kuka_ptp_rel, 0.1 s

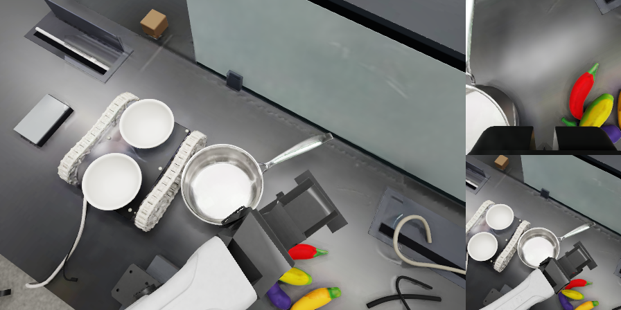R joints -22 72 48 -44 1 3, 217 -91 121, 32 -16 -93, -43 -90 0, 0. Camera 162 -48 668, 28 16 -95, 54 -84 2

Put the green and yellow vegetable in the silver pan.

PTP_REL {A1 -1.25, A2 0.70, A3 -0.04, A4 -0.25, A5 1.00, A6 2.61}
GRIP(13.9)
